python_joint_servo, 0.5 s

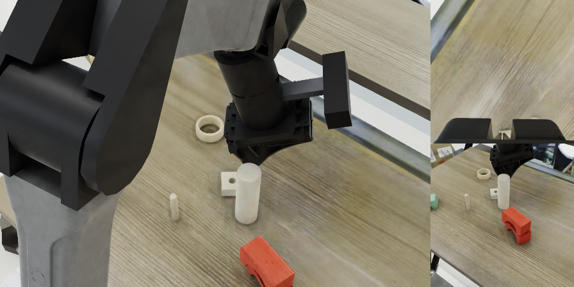R joints 12 108 77 -50 16 65, 356 66 44, 20 -24 -95, -81 -58 -2, 1. Camera -18 -200 621, 49 42 -76, 65 -76 0
arm.servo_j([0.208, 1.890, 1.341, -0.870, 0.282, 1.142])
arm.gripper.move(0.001)

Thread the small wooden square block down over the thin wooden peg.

arm.servo_j([0.433, 1.782, 1.183, -0.815, 0.606, 1.308])
arm.gripper.move(0.040)
